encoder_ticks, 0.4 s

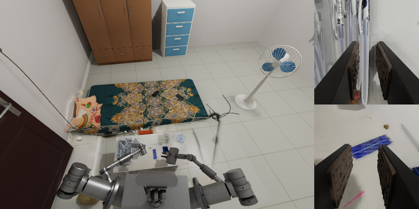R joints 109 -89 -126 -67 86 30 -72, 356 -60 105, 24 74 -62, 95 -31 0, 24. L joints 59 118 -60 -45 15 68 -57, 460 232 20, 29 25 -92, 2 -97 -26, 17. Camera -87 4 1498, 62 1 -79, 3 -100 1
3285,1036,614,1286,3025,2395,1226,24,2723,3388,1364,1534,2213,2821,1400,17

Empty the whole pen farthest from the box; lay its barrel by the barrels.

3285,1036,614,1286,3025,2395,1226,24,2728,3386,1365,1532,2210,2813,1403,16
